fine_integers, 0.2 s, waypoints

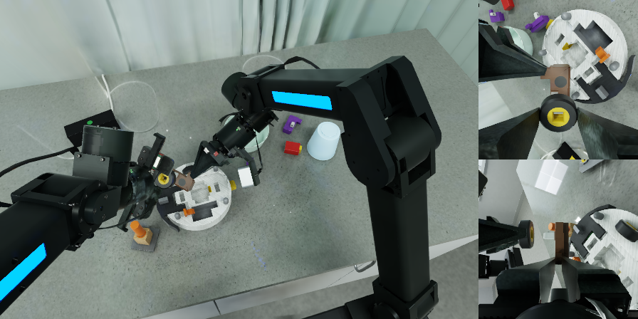R 338 16 169, -26 81 -53, 47 -37 -80, 8. L 324 77 198, 46 -37 -81, -54 60 -59, 40. Camera 28 15 713, 50 -15 -85, -26 -96 1
33801,1627,16948,-20125,-6832,-128,767,32408,7651,19779,-10174,25270,-7754,3983

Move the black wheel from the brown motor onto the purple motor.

33696,1694,16796,-20140,-6757,-130,0,32320,7460,20039,-9961,25348,-7885,0
